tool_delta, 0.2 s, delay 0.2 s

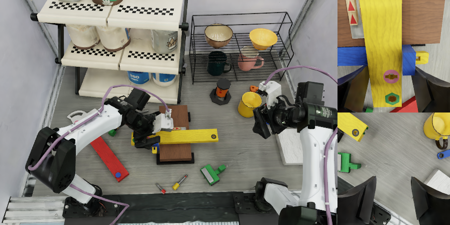R 303 730 409, -39 75 54, 81 0 59, 56. L -80 860 421, 53 85 0, 0 0 -100, 66. Camera 953, -1 85 53, 100 1 0

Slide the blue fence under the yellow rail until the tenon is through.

R500500500500500500499 L500500500500500500513
